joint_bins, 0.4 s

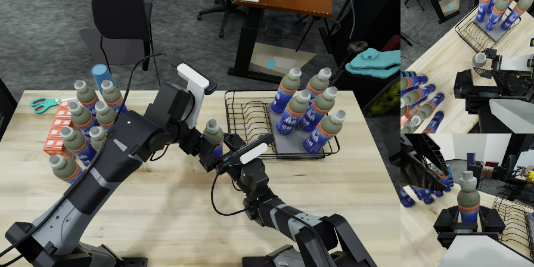R joints 23 82 22 52 -9 -2, 368 -56 169, 84 53 -14, 54 -84 1, 63. L joints -35 91 99 -58 7 8, 334 -18 280, 44 -46 -77, -72 -70 1, 69. Camera -2 -5 848, 50 -2 -86, -1 -100 1

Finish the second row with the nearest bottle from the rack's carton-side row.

128 129 129 127 129 129 61 128 131 131 127 130 130 186
